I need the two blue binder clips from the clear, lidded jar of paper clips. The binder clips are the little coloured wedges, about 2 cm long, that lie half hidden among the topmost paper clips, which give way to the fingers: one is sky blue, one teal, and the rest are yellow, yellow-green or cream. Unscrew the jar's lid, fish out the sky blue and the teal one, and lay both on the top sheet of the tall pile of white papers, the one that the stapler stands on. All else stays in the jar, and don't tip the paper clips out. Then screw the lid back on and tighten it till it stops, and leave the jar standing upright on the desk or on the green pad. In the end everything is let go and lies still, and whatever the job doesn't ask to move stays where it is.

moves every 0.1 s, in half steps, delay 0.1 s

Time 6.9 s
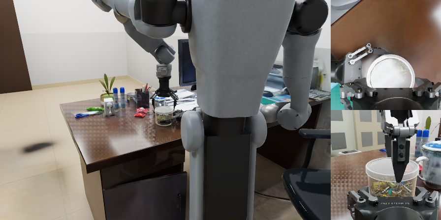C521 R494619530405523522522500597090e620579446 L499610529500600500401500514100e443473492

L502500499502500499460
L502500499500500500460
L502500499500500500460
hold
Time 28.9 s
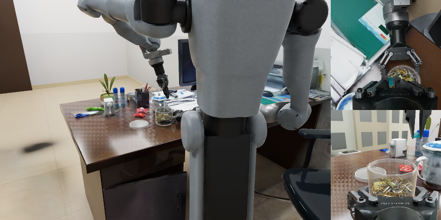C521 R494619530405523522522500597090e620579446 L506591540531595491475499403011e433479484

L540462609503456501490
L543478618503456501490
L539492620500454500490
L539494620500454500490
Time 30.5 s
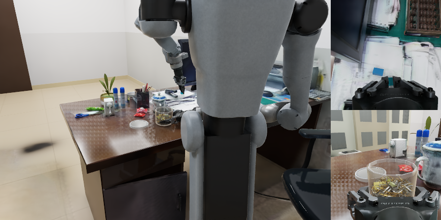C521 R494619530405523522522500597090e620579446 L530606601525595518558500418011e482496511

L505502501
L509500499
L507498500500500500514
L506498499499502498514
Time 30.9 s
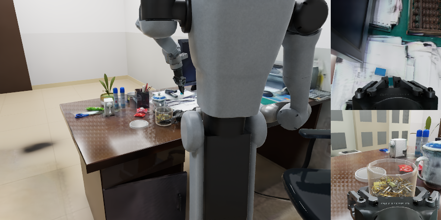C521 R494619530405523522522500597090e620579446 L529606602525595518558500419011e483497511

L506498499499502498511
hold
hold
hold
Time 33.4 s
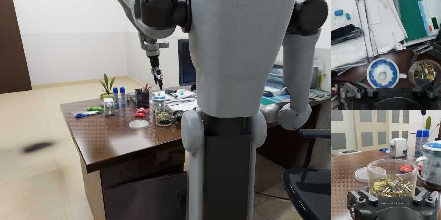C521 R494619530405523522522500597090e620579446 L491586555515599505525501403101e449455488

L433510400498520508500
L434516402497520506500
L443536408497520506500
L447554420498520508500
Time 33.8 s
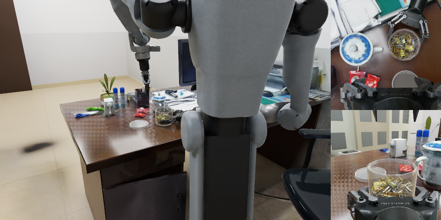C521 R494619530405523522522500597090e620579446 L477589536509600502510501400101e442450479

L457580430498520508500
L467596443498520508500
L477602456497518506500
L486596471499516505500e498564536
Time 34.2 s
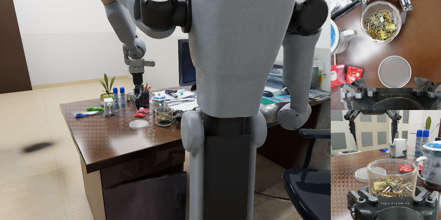C521 R494619530405523522522500597090e620579446 L468605524503600500494501400101e440455480

L490570487500512504500e497552527
L497546495500506504500
L499520503
L501506502
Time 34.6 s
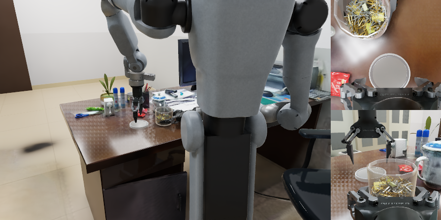C521 R494619530405523522522500597090e620579446 L466618521500600500487500401101e440463485

hold
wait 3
L500508500
L498516501
L497516499
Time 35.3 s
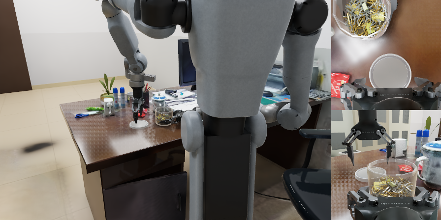C521 R494619530405523522522500597090e620579446 L466620522499600500487500401101e441464486

L499516503
L501516502
L502516499
L500514500
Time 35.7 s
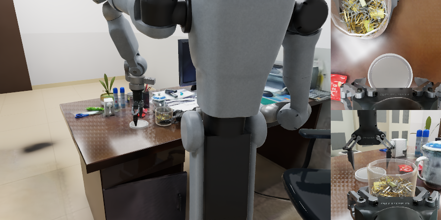C521 R494619530405523522522500597090e620579446 L466623522499600500487500401101e441467488

L501510502
L501508502
L503510501
L502512499
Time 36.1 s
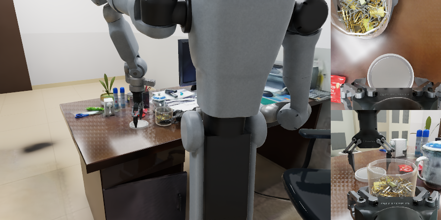C521 R494619530405523522522500597090e620579446 L466625522499600500487500401101e441469488

L500506500
hold
hold
hold
L501500502499502498460
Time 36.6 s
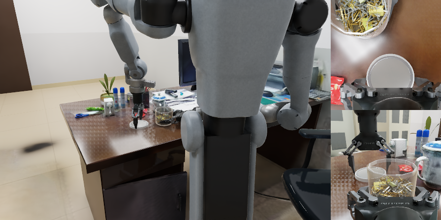C521 R494619530405523522522500597090e620579446 L466626522499600500487500401101e441470489

L501500502500500500460
L498500501500500500460
L502500496499500498460
L501500497500500500460
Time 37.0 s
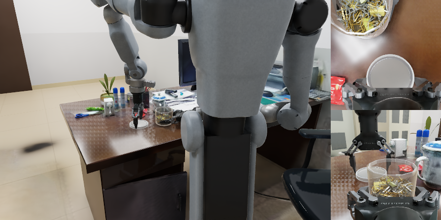C521 R494619530405523522522500597090e620579446 L466626522500600500486500401097e441470489

hold
hold
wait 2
L500490500
L500480500
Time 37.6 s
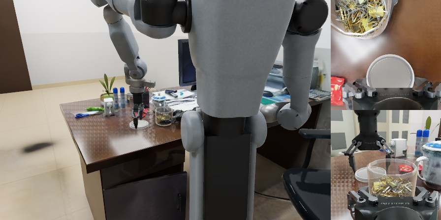C521 R494619530405523522522500597090e620579446 L466626522500600500486500401097e441469488

L503452501
L504430500
L515412505
L523406503
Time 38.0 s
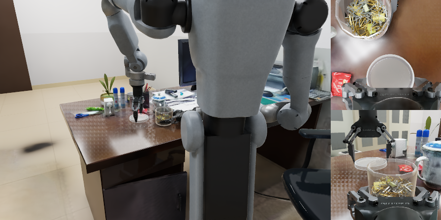C521 R494619530405523522522500597090e620579446 L467615522499600500487500401097e441462485

L550424510e503460477
L573444515e513478499
L599470519
L607484526
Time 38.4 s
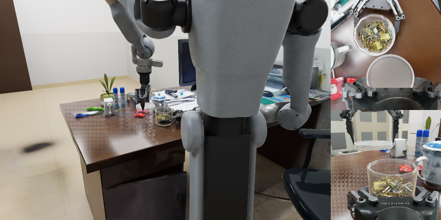C521 R494619530405523522522500597090e620579446 L478601525499600500487500401097e443454482

L600504521
L586512522
L554522513
L529528511e538510529
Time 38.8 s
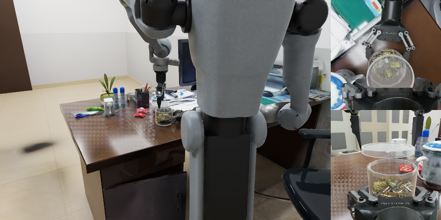C521 R494619530405523522522500597090e620579446 L496602528500600500486500401097e452456491

L509524504e533502520
L501516502
L497510499
L499506498
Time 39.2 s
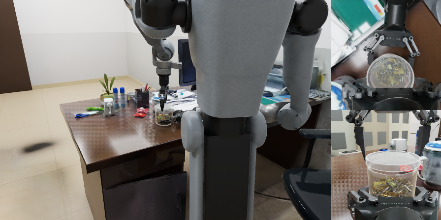C521 R494619530405523522522500597090e620579446 L499606529500600500487500401097e457457495

hold
hold
L503506501
L503510501
L502512499
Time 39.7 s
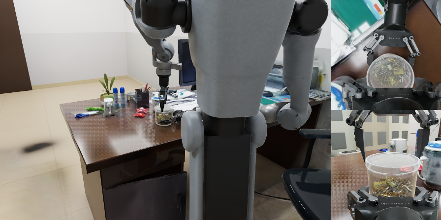C521 R494619530405523522522500597090e620579446 L499607529499600500487500401097e458458495

L500512500e518496508
L500512500e521496509
L500510500
L500510500
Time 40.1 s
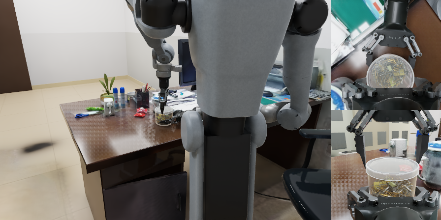C521 R494619530405523522522500597090e620579446 L499609529499600500486500401097e460458497

L500506500
L500500500
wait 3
L500500500500528500490
L500500500500556500490
L500500500500580500490
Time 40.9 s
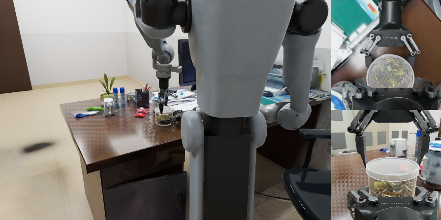C521 R494619530405523522522500597090e620579446 L499609529500600500472500404097e461458497

L500500500500594500490e512492500
L500498500501598502490e499496498
L500504500500656500490
L499506498499656503490
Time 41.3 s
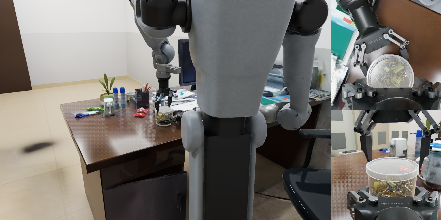C521 R494619530405523522522500597090e620579446 L499610529500600501430501428097e464456497

L498500497499634503490e489504497
L498494497498584501490e462512490
L501498497499548498490
R504502502 L501504502500530500490
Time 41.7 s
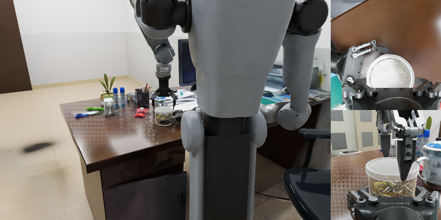C521 R493619530405523521522500598090e620579446 L499610529500600500400500501097e464455497

R505502504 L501506502500520500490
R504500502 L501504502500518500490e481514499
L501504502500518500490e477516497
L500500500500500500490
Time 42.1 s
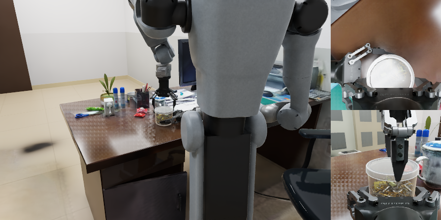C521 R494619530405523522523500597091e620579446 L499610530500600501401500516098e463456497

L500500500500500500490
hold
hold
R499500498500500500514 L500500500500500500514
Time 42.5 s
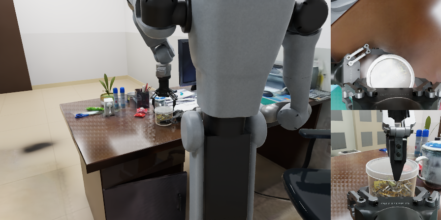C521 R494619530405523522523500597091e620579446 L499610530500600500402500518098e461457497

R499500498500500500512 L500500500500500500505
R499500498500500500511
R499494505
R499494505
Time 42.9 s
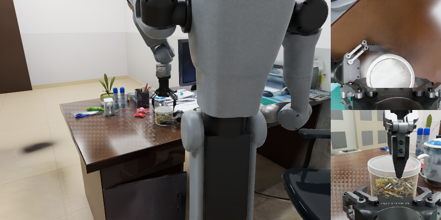C521 R494620529405524521522500598101e621579446 L499610530500600500402500518101e461457496

R499494505
R498494504
R505494501 L500494500
R513492499 L500488500
R534490494 L500466500
R549486488e556488493 L501448502
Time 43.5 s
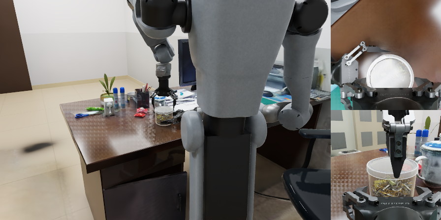C521 R496619530405523522522500597102e623579446 L499608529500600500402500518101e461456495

R563480485e569482488 L502432503
R569476479 L503424501
R570470478 L503438501
R572468481 L500456500
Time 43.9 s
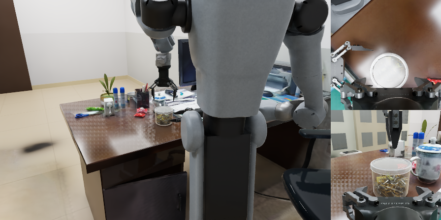C521 R508614527405524522523500597102e634576443 L499595530500600500402500518101e460447490

R555476487 L499480498
R540484489 L500492500
R518490492
R507496496
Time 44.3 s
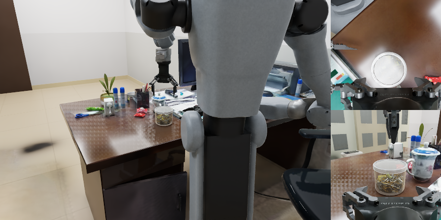C521 R518610525405524522523500597102e642572439 L499591530500600500402500518101e459444487

hold
hold
hold
hold
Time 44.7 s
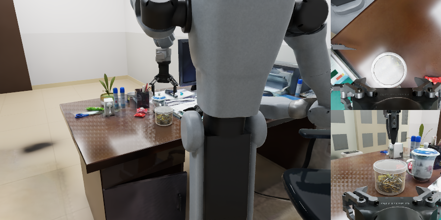C521 R519610524405524522523500597102e643572438 L499591530500600500402500518101e459444487

hold
hold
hold
hold
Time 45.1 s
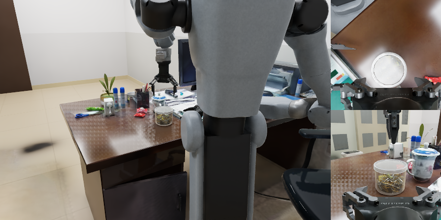C521 R519610524405524522522500597102e643572438 L499591530500600500402500518101e459444487

hold
hold
hold
hold
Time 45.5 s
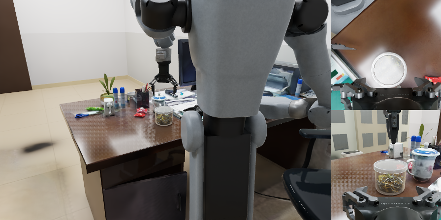C521 R519610524405524522522500597102e643572438 L499591530500600500402500518101e459444487

hold
hold
hold
hold
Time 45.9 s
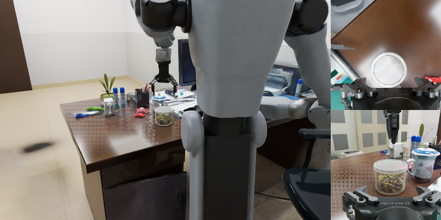C521 R519610524405524522522500597102e643572438 L499591530500600500402500518101e459444487

done
